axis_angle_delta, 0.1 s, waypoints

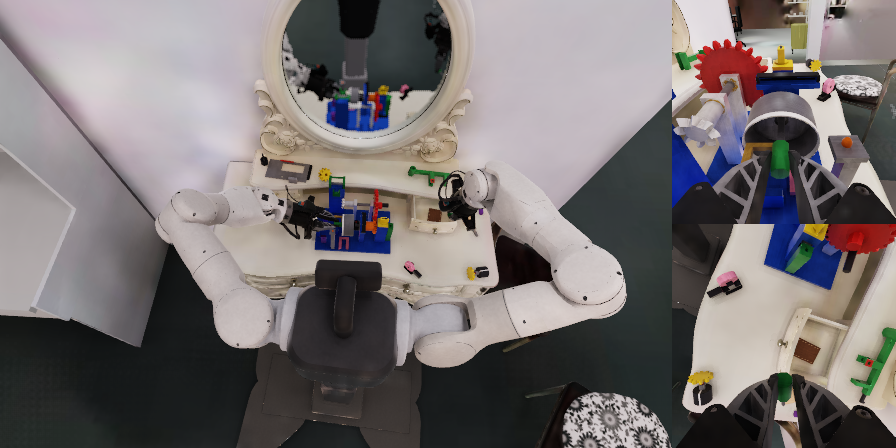R 388 -306 232, 19 10 -98, 94 28 21, 12. L 407 44 97, 1 -91 -42, -100 1 -3, 15. Camera -199 12 1242, 47 2 -88, 6 -100 1

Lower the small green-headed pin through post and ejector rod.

right position: -0.1 0.0 0.0; rotation: 0.29 0.88 0.37 0.1; gripper: 0.0
left position: 0.0 -0.6 0.0; rotation: 0.34 0.80 -0.49 0.8; gripper: 0.0
